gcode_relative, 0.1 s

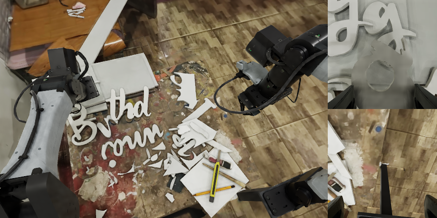R 273 -251 178, 0 0 -100, 17 -98 1, 80. L 537 228 113, 50 3 -87, 6 -100 1, 59. Camera 131 88 695, 39 -15 -91, -35 -94 0

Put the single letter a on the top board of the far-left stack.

T1 G91 G1 X0.0 Y0.0 Z0.0 A0.0 B0.0 C0.0 S80.3
T2 G91 G1 X8.8 Y25.8 Z0.3 A0.1 B0.6 C-2.6 S53.5
